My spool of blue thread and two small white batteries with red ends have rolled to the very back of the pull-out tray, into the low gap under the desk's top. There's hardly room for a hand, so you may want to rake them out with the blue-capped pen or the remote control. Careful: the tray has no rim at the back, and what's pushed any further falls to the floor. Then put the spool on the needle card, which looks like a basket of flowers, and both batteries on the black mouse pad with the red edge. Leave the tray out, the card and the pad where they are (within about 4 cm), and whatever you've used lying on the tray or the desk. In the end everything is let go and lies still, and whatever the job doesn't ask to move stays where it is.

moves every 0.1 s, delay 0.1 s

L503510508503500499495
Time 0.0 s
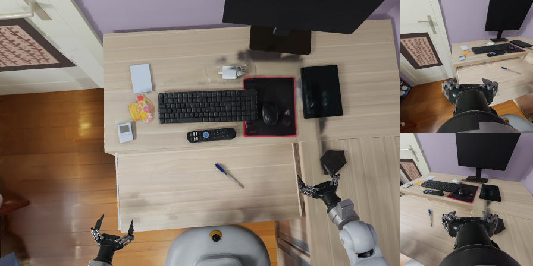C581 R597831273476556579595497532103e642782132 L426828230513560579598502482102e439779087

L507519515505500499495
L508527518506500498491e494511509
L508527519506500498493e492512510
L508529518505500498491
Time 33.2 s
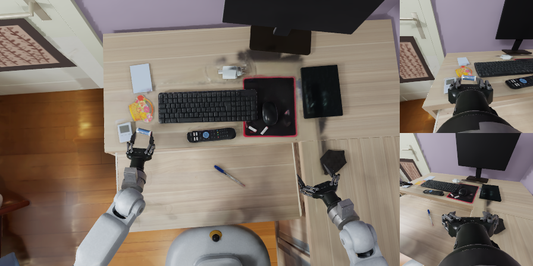C581 R597831273476556579595497532103e642782132 L444844309507548587600500493059e392786170

L488502536496496500490
L490507534496496500490e520517527
L491512533495496501490e521515529
L493513531495496501490
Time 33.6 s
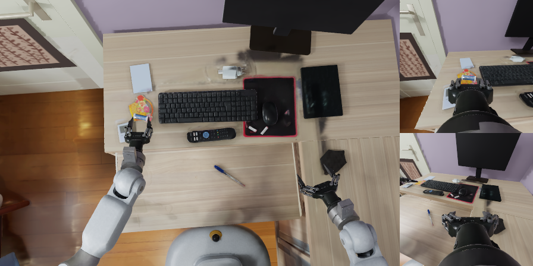C581 R597831273476556579595497532103e642782132 L441845321503553585600500497059e398791180

L493513529496496501490
L496513516497497500490
L496511506
L497506501500500501517
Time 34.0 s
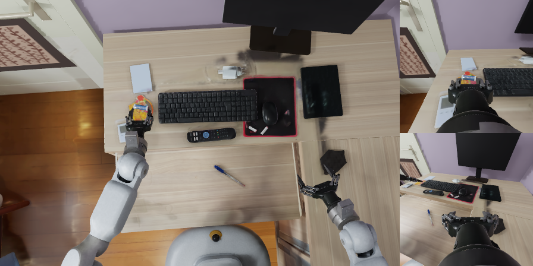C581 R597831273476556579595497532103e642782132 L440850332499558582600500502059e405795190

L499502501500500500517e497496502
L500501500500500500513e497496502
L497499501
L497500500
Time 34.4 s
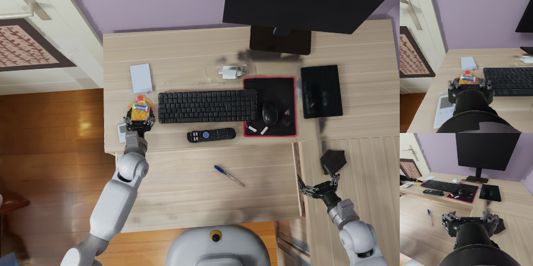C581 R597831273476556579595497532103e642782132 L440851332499558582600500502074e405794191

L498500500
L498500500
L498492495
L499485489
L503479480
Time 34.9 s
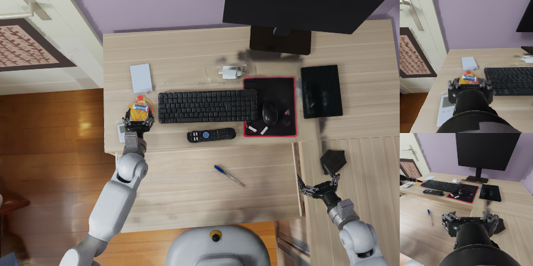C581 R597831273476556579595497532103e642782132 L439850332498558582600501502074e404794190

L505477473
L506473469
L506469468e477479480
L507480481e485484490
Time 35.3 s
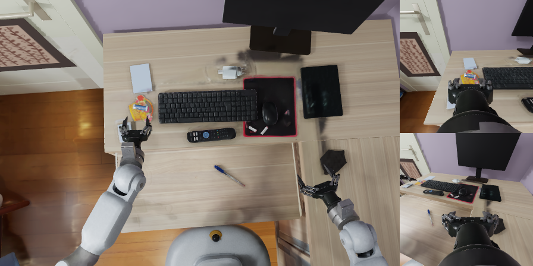C581 R597831273476556579595497532103e642782132 L438840320497558581600501503074e398790182

L506492495
L506501499
L503500499
L503501499
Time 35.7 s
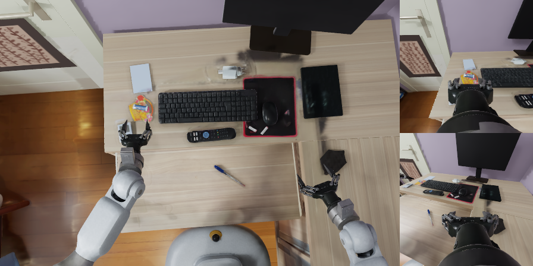C581 R597831273476556579595497532103e642782132 L439836317498557582600501502074e394786180

L503501499
L502501499
hold
hold
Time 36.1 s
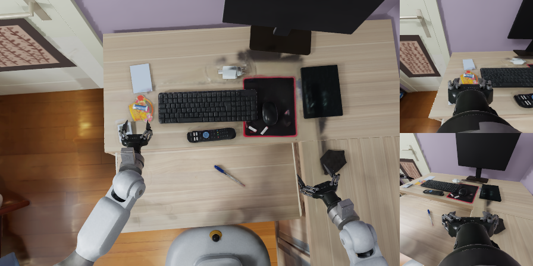C581 R597831273476556579595497532103e642782132 L440836317498557582600501502074e394786180

hold
hold
hold
hold
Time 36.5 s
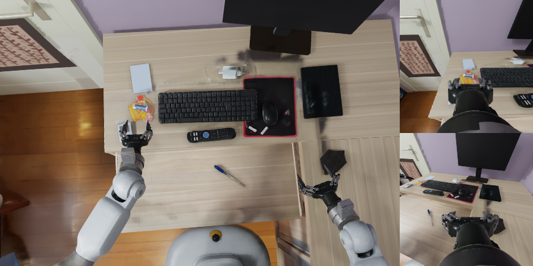C581 R597831273476556579595497532103e642782132 L440836317498557582600500502074e394786180

hold
hold
hold
hold
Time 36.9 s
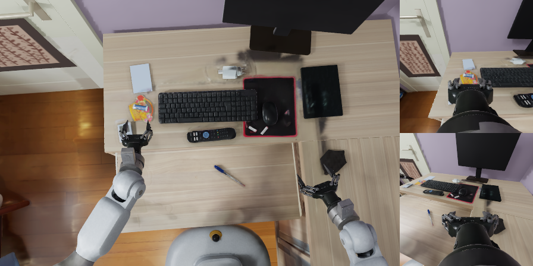C581 R597831273476556579595497532103e642782132 L440836317498557582600500502074e394786180

done
